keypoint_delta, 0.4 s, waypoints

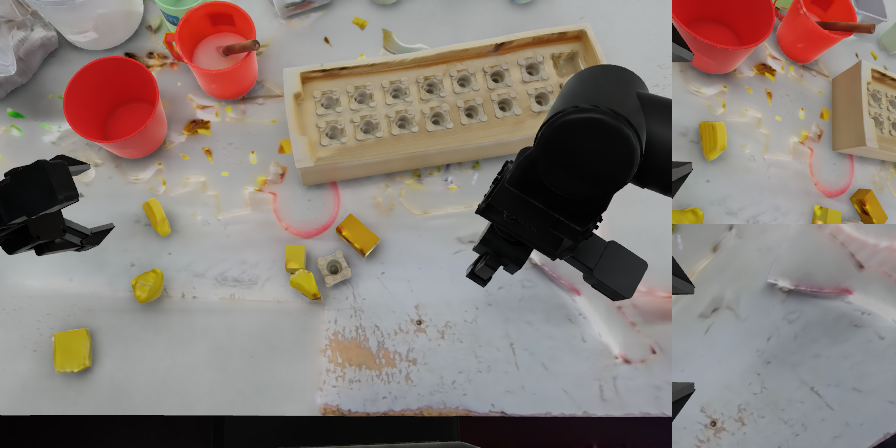R 197 739 163, 0 100 -1, -56 -1 -83, 65. L -312 701 222, 39 82 42, 36 28 -89, 73. Camera 857, -1 97 26, 100 1 0

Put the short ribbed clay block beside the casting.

R549491506504499506500500498 L507504512482507482514512477
